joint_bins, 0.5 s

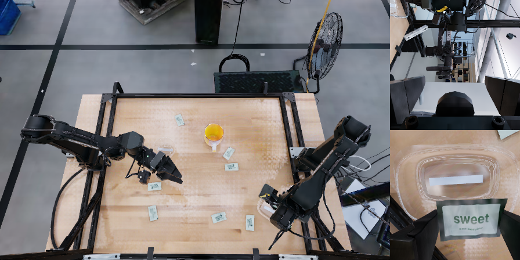R joints 51 85 57 -62 -1 -9, -182 -309 101, 2 -1 -100, 51 86 0, 50. L joints -5 76 35 38 27 91, -122 66 276, -54 -84 -3, -1 -3 100, 79. Camera -301 6 1049, 42 1 -91, 1 -100 -1

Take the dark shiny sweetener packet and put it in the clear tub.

133 134 123 138 128 133 126 128 128 128 128 128 128 255
